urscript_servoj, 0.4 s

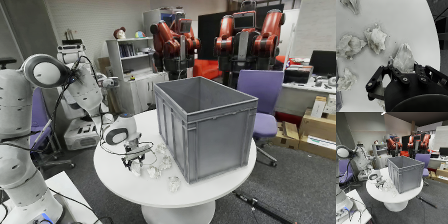R joints -8 20 2 -145 -1 165 -81, 449 -52 44, 0 -1 -100, -97 24 0, 59. Camera 57 -757 742, 64 65 -41, 68 -73 -7
servoj([-0.1460, 0.3470, 0.0355, -2.5224, -0.0141, 2.8738, -1.4209])
rq_move(83)

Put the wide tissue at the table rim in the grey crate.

servoj([-0.1665, 0.0027, 0.0362, -2.5409, -0.0038, 2.6195, -1.3789])
rq_move(200)
